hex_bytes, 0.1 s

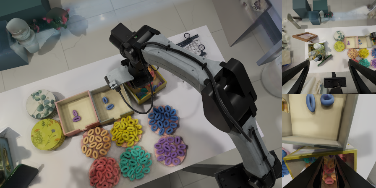R -28 730 263, -16 98 -12, -49 3 87, 28. L -377 440 -1, -16 88 45, 95 1 32, 98. Camera 759, 0 96 29, 100 0 0

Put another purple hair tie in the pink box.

8007FA80D800800800B7C800800800800800800000
